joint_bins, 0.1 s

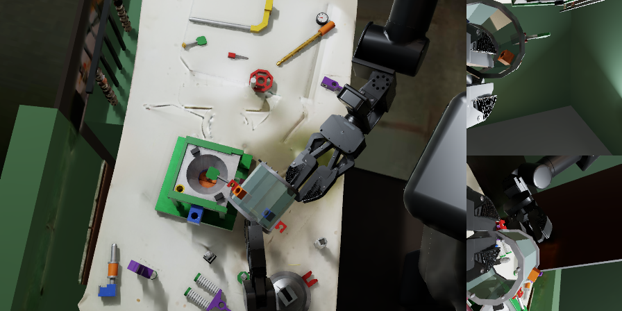R joints 96 -109 -29 -132 -44 -34 -17, 239 -38 184, 43 87 -23, 85 -48 -21, 8. L joints -60 55 -123 -103 135 -7 -71, 305 47 193, 32 -87 37, -17 34 93, 21. Camera 304 198 1105, 8 -29 -96, -97 -26 0

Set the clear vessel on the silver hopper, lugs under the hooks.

128 128 128 128 128 128 128 0 128 127 128 128 128 127 129 55
